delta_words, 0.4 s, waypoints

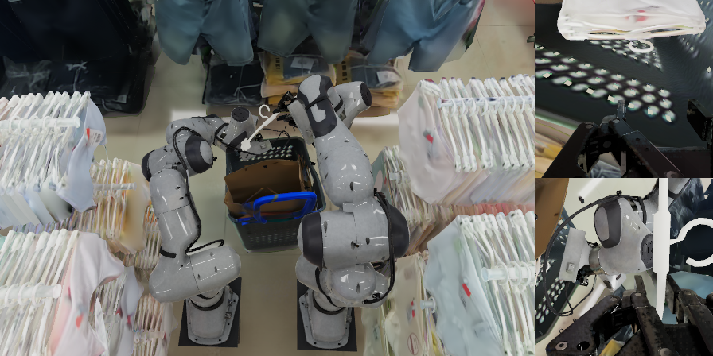R 32 1015 800, -68 66 32, -48 -74 48, 24. L -92 1461 940, 4 99 15, -89 11 -44, 63. Camera 1983, -1 88 48, 100 1 0

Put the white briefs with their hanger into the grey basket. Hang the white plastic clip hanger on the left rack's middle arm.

R left 136 down 14 near 82 tipaway 3 ccw 5 tipleft 12 close 24 L left 39 up 134 near 9 tipnear 6 cw 2
